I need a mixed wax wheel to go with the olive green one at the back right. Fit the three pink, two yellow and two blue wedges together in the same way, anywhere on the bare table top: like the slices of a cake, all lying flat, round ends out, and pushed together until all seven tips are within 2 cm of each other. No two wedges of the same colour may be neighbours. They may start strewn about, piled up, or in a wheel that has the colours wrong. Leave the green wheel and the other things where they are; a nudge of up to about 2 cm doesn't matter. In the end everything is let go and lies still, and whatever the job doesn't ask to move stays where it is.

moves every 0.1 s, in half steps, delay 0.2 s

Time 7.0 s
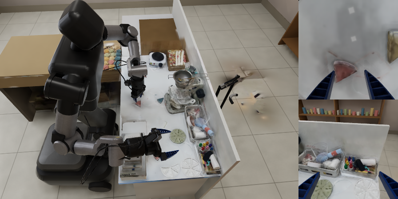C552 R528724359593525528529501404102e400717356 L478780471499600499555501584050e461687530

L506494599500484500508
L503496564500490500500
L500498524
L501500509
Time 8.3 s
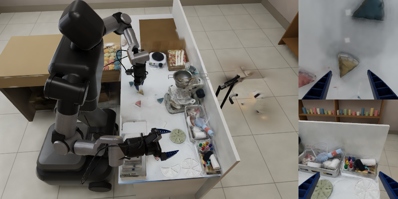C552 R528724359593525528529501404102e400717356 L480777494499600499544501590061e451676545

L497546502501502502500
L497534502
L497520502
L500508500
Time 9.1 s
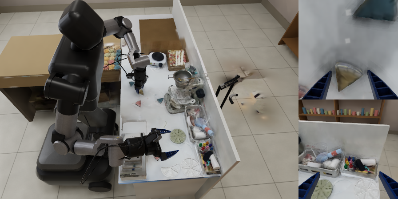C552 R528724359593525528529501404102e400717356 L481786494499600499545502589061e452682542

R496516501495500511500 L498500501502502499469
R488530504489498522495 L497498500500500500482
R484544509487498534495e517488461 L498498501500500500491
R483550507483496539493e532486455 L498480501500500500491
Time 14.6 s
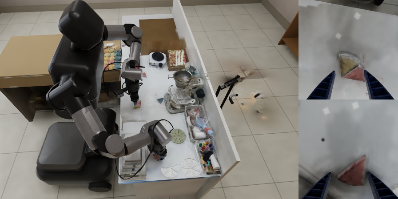C552 R507787364500600501576501435062e456691338 L471776458500600499473501596049e471682519

R502500503
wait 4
R502500503 L499500516500494500500
R502500503 L495500531500490500500
L488502570500478500500
L480502597500468500500
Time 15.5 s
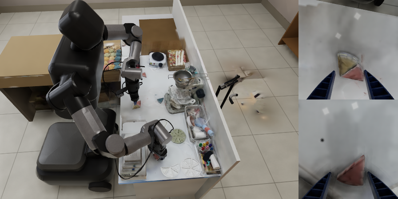C552 R508787364500600501576500436062e456690338 L471776460500600499470501595049e470681522

R500500500500500500470e508486494 L477504624503460500504
R500500500500500500470e508482494 L475502628500458500500
R503496493499498498483 L474504630501458502505
R500496500500500500492 L473504632501458502500
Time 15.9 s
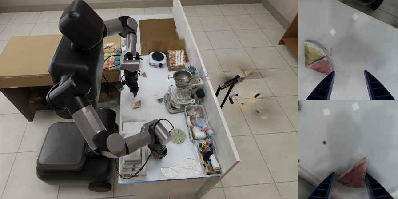C552 R508787365500600501576501436046e457689338 L467776480501600498448502586051e460676538

R500482500500500500492 L475502625500460500500
R500468500500500500492 L475502618503462500500
R499458530502498499490 L483502583503472500500e443470527
R497456558502496499490e524470503 L489502554501482502500e461484518
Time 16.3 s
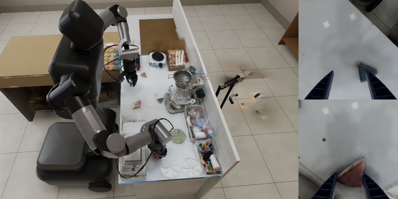C552 R507786364500600501577500436041e457688337 L463776503501600498428502569055e445666552

R492474601502490499490e538482527 L496500525500492500500
R489492620500486500490 L502500513
R479502637501484502490 L502500503
R476502637500486500490
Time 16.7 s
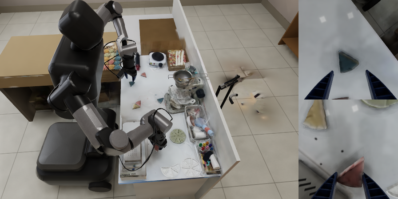C552 R508778375502600501578499437041e461685338 L460777515500600499419501558055e436661556

R464502633501486502490
R451502629501484502490e541496576
R437502620498486501490e538490571
R430500613498484501490
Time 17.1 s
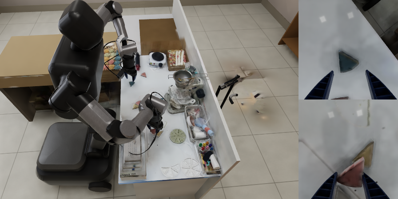C552 R502778405501600502583500445041e468690355 L461777515501600499419501558055e436661556

R415502606498484501490
R408504599498486501490
R407504590500486503490e514494573
R411504582500486503490e514486576
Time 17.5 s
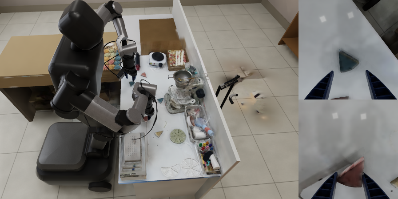C552 R488778429501600501588500452041e473691370 L461777515501600499419501558055e436661556

R441504551497488500490
R460504530497492500490
R482506505
R492506496e512482506
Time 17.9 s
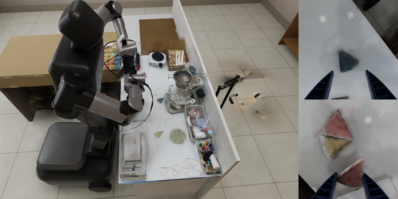C552 R473778445500600502591501459041e474692383 L461777515501600499419501558055e436661556

R498506490e513480501
R502504489
R499506488
R498506487
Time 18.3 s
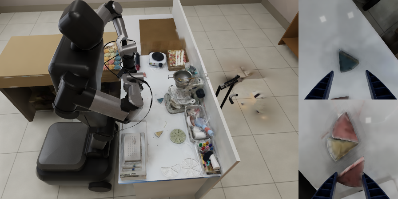C552 R472778446501600502592500460041e474690385 L461777515501600499419501558055e436661556

R499504491
R499502496
hold
hold
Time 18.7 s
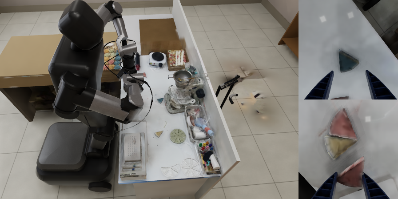C552 R472779445501600501591500460041e475690385 L461777515501600499419501558055e436661556

hold
R499510506
R500520510
R500532517
R501538522e501492536
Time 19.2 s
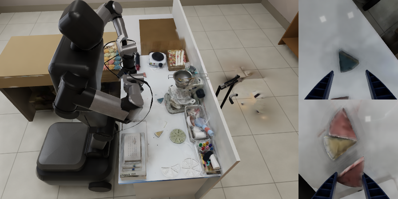C552 R472779445501600501591500459041e475690385 L461777515501600499419501558055e436661556

R500528517e507482531
R509514509
R503506505500500500514
R500504503500500500509
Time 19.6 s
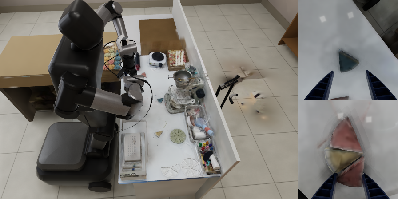C552 R472786449500600501591500459041e474689391 L461777515501600499419501558055e436661556

R498502501500498500505e506488505
Re506488505
hold
hold
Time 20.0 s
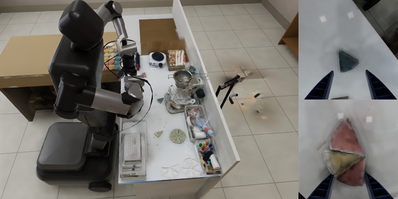C552 R472786449500600501591500460050e475688392 L461777515501600499419501558055e436661556

hold
hold
hold
hold
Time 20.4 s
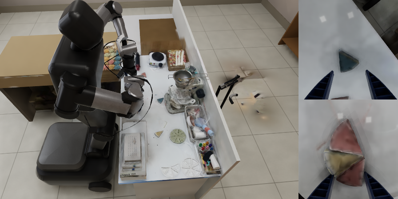C552 R472786449500600501592500460050e475688392 L461777515501600499419501558055e436661556

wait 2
R500490500 L500516500
R500478500 L500530500
R502464499 L496542498
R504454499 L496548498
R504460499e519460499 L493536497
R504468499e518458502 L493520497
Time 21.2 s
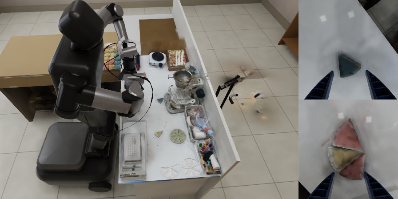C552 R472781449500600501592500460050e476685392 L462783515502600499419502558055e437665555

R508482497 L496508498
R504494499 L497504500
hold
hold
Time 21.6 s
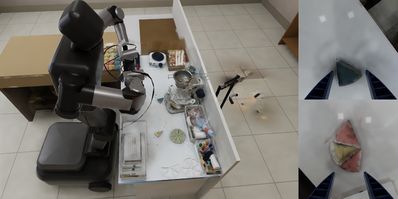C552 R472776449500600501592500460050e479679392 L461786515501600499419502558055e438668554

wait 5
R511498485500504500500 L499500498
R522498472 L498500497
R547494442500510500505
R563492419500514500505
R581490399500518500509 L499500498500502500472
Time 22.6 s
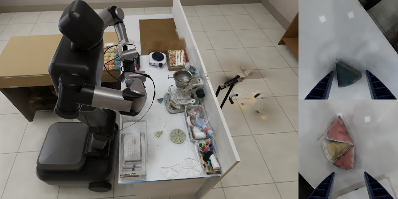C552 R475776446501600501591500459050e480679389 L461787515501600499419501558055e438668554

R582488398502518499507 L499498498500502500472
R587488395502520499509 L499498498500500500484
R583488395500518500506 L500496500500500500490
R584490397499518498508 L501480502500500500490
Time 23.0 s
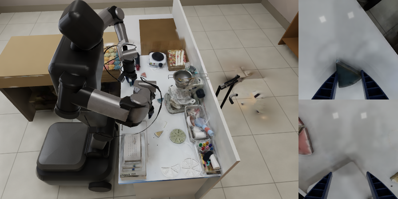C552 R491774425501600501585500448061e481674370 L461787515501600499419501559038e438668554

R579490403500518500506 L503462500500500500490
R557492431500514500505 L523458470500508500490
R539496455500510497500 L541460440499514498490
R516498484 L565476401498522497490
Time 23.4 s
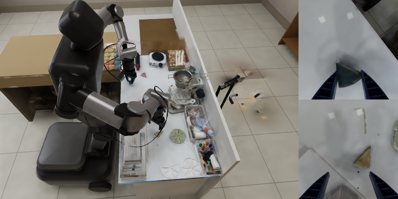C552 R505772407500600501580501439069e479670359 L460783515500600499419501558038e438666555

R505498494 L575492384499526498490
L581498372499526498490
L580498378500526497490e575564418
L577498383499526498490e565554415
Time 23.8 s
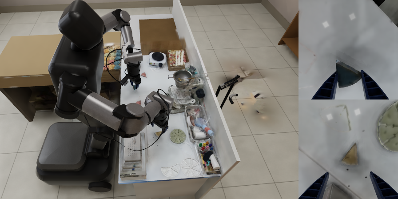C552 R510772401501600501577500436071e478669356 L472779495499600499429500571038e451673546

L570500387497522500490
L553498422499516498490
L536496450499510498490
L518500480
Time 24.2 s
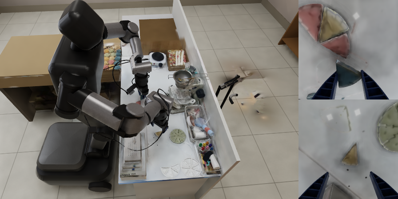C552 R510771401501600501577500436071e478669356 L485779472500600499443501582038e464683530

L509498491
hold
hold
hold
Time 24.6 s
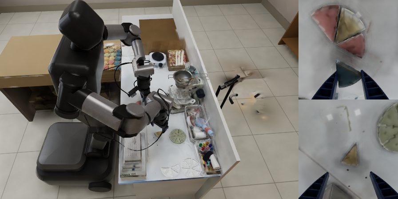C552 R510771402501600501577500436071e478669356 L488779468500600499445501584038e467684524

hold
L500510497
L497520492500498500490
L489532488
L486538488500496500490
L487530492
L489518495
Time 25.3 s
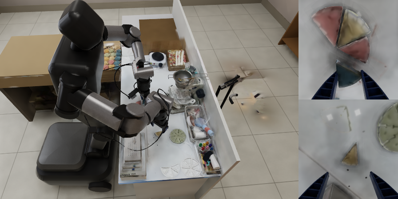C552 R510771402501600501577500436071e478669356 L488783466501600499444501583038e467686523

L493508497500500500514
L496506498500500500509
L497504500500500500505
Le506492498
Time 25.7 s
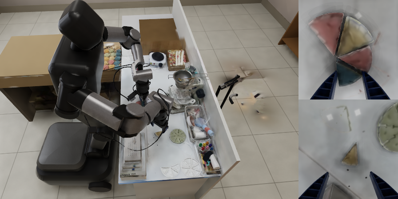C552 R510771402501600501577500436071e478669356 L486786465501600499444501583044e467688521

Le506492498
hold
hold
hold
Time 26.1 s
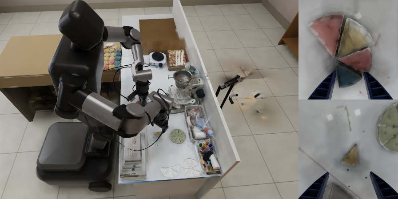C552 R510771402501600501577500436071e478669356 L486786465500600499444501583047e467688521

R500514500498498501500 L501488502
R500526500 L500478500
R499546498500494500489 L500464497
R498558497500492500489 L500454497
R494556495500494500488 L502458499
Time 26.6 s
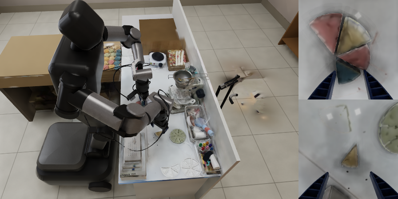C552 R510773401501600501577500437071e478670357 L486784465500600499443501582047e468687522

R496548498500494500494 L502468499
R498534497498496501495 L500484497
R499522498 L500494497e510480498
R501510502 Le509484496
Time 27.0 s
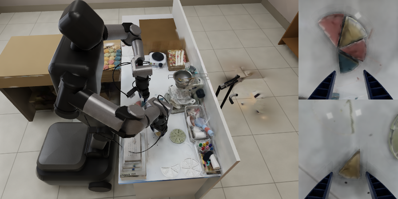C552 R510784401501600501581500441056e477677359 L486777465501600499444501583047e469682523

R501504502
hold
hold
R501502502502498499470 L497500517500492500500
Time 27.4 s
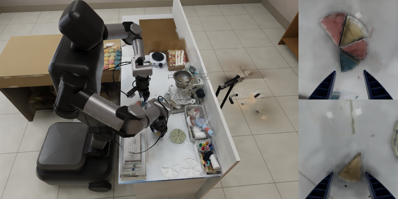C552 R510786400501600501581500441055e477678360 L486776465501600499443501582047e470680523

R501502502502498499470 L497500534500484500500
R497500500500500500483 L497500573500468500500
R499498498500500500490 L498500602500454500500
R499484498500500500490 L498502626500444500504
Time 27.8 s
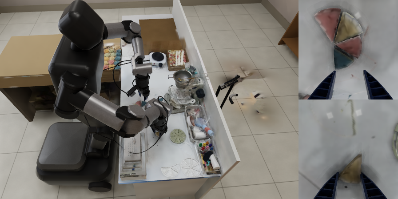C552 R510786401501600501581500442036e477678360 L486776470501600499436501577047e467679528

R500468497500500500490 L495502628500440500500
R491458521500486500490 L494500634500438500505
R478454545500472500490 L495500633500440500500
R454472581502452499490 L496502637500438500505e428474551
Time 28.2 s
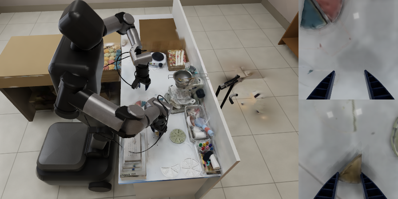C552 R509783401500600501582500443035e478676360 L486776495501600499411501545050e455673543

R439490604502436499490 L496502637500436500500e431478541
R426500613501430502490 L495502628501440502500
R429500611500430500490e507520576 L497500622501444502500
R434500605500434500490e502520577 L500500588500460500500
